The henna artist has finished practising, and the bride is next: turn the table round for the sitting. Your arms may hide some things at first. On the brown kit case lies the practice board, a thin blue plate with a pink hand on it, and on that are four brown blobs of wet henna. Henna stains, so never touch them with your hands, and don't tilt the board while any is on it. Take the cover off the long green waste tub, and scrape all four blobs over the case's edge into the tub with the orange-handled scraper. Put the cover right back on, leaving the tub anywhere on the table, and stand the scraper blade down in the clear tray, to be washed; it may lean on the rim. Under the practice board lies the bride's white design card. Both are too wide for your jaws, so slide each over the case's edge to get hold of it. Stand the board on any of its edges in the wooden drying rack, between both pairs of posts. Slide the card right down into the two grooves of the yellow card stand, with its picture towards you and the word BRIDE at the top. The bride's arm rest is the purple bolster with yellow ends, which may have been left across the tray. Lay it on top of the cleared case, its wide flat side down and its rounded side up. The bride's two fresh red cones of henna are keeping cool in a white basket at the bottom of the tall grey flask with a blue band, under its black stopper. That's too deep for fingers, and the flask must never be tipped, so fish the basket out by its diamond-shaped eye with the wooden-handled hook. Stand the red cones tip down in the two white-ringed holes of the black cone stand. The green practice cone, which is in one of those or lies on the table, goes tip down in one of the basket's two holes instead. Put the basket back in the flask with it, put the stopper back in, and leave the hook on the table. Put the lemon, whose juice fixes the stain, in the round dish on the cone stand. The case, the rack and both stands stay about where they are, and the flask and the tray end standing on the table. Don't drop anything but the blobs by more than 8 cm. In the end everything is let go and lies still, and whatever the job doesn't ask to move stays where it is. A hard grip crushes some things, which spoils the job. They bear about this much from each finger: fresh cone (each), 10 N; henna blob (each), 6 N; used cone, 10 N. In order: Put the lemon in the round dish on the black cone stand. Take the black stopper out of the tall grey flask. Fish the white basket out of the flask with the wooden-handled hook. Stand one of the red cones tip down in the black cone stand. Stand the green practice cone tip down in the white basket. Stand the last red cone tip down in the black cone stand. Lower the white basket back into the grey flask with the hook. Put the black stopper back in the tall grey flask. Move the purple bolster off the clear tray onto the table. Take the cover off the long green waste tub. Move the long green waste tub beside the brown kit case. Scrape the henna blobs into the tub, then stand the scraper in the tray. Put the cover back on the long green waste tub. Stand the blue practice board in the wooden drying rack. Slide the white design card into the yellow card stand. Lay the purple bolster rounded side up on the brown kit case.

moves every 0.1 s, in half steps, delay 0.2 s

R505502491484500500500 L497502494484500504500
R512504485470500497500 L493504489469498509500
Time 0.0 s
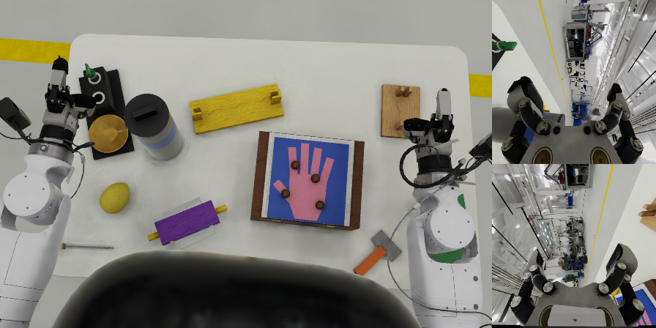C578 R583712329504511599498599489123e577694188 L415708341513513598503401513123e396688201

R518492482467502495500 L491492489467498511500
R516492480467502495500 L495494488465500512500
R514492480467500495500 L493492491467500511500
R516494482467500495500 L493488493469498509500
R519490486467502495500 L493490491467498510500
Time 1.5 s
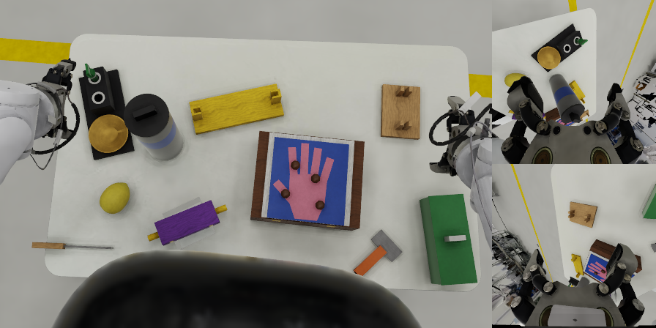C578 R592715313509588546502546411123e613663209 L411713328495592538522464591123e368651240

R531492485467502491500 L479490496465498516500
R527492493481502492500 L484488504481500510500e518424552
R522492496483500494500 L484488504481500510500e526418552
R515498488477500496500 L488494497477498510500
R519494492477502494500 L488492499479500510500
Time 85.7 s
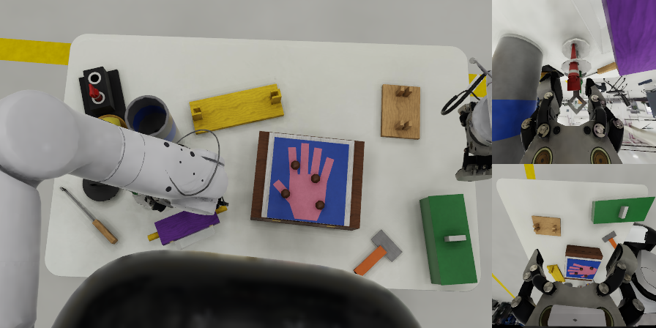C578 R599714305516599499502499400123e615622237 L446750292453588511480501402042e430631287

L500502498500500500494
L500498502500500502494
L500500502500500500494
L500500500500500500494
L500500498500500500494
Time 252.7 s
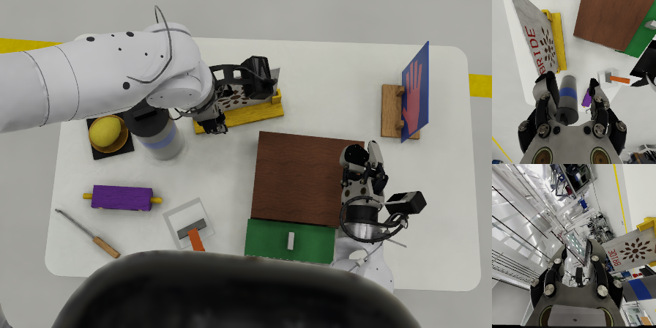C578 R551710307512506599447585502035e551691168 L483712317522597504517500401063e417603282

L489494455498504502511
L484494443500504502511
L482494427500506502507e464490486
L489494457e475500493
L487498457498504500506
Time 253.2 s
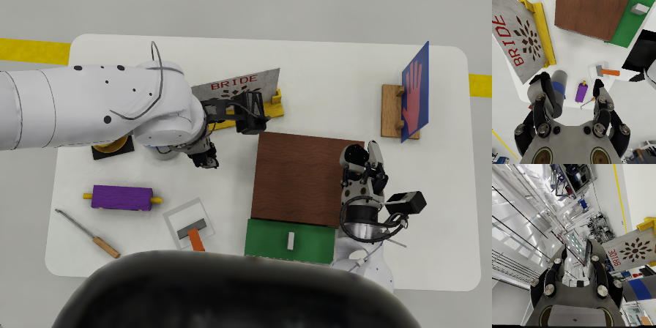C578 R551710307512506599447585502035e551691168 L479711302520598504514501401074e411598279

L478504446500504504506
L478506444498506504500
L471514451498506502500
L461524454500506502500
L470520463
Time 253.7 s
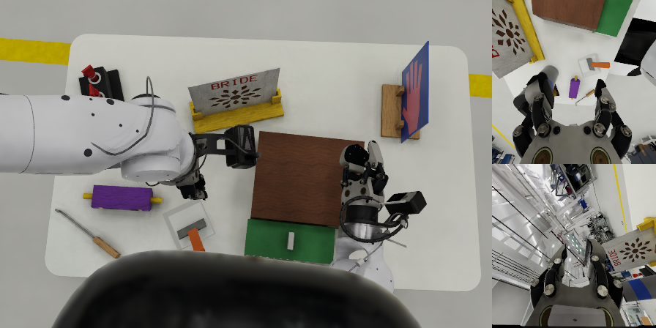C578 R551710307512506599447585502035e551691168 L474712291518598503510501401080e406598277

L469526475498504502500
L460540480500506504500
L464536480e478524500
L465538488498502502500e476530501
L457548496498504502500
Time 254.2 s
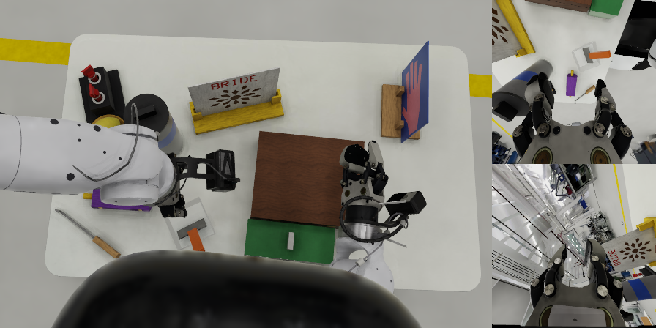C578 R551710307512506599447585502035e551691168 L464720284515599502505501400080e402600276

L452554499
L452554503498502502500
L452556503500504502500
L452558503500504504500
L470536499
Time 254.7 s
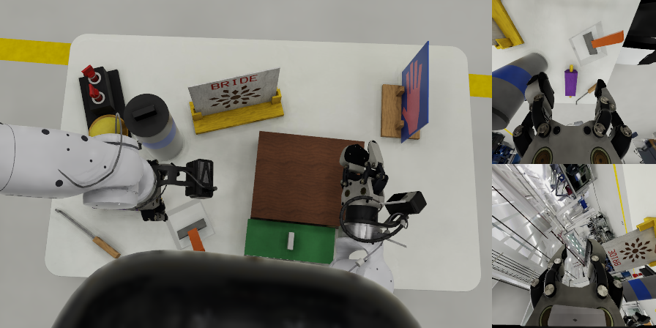C578 R551710307512506599447585502035e551691168 L453733285514599501501501400080e399607277

L470534501498502502500
L462546506498504502500
L452554503498504502500
L470536499e488526499
L474528499498500502500
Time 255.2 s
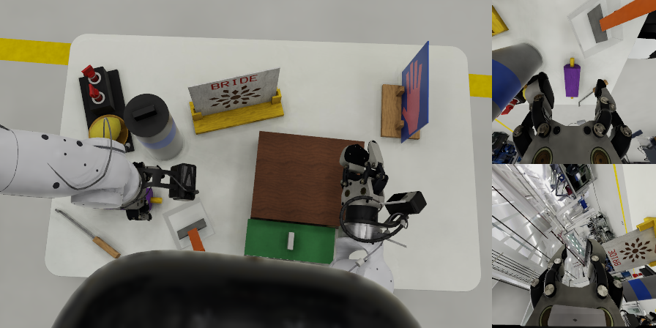C578 R551710307512506599447585502035e551691168 L444744286512599501497501400080e398613278

L476528502
L478526502500502502500
L482522500
L486518501
L488514501
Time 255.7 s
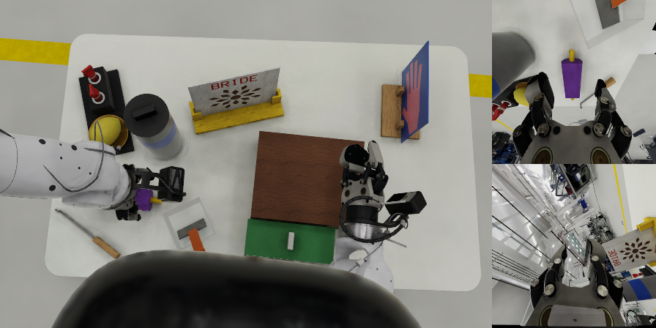C578 R551710307512506599447585502035e551691168 L438750286510599500497501400080e396618278

L490512499500502500500
L490512499
L488514499
L490514501498502502500
L494508499
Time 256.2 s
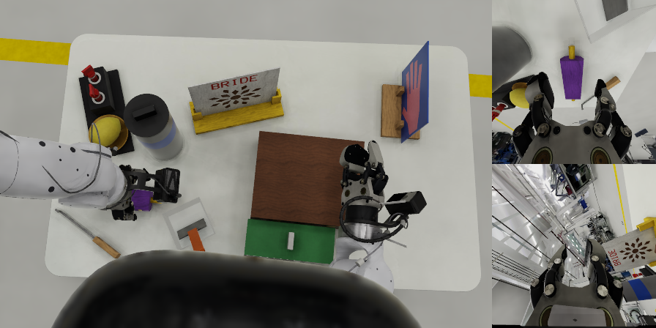C578 R551710307512506599447585502035e551691168 L436754287510599501496501400080e396619278

hold
hold
hold
L500524502
L502542502
L504542502
